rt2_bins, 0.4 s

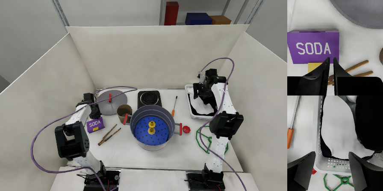R 505 -351 195, 47 3 -88, 8 -100 1, 64. L 369 414 102, 39 17 -90, 41 -91 1, 6. Camera -75 35 873, 65 4 -76, 3 -100 -2

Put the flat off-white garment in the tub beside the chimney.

0 128 120 127 128 130 125 63 125 127 127 128 127 128 239
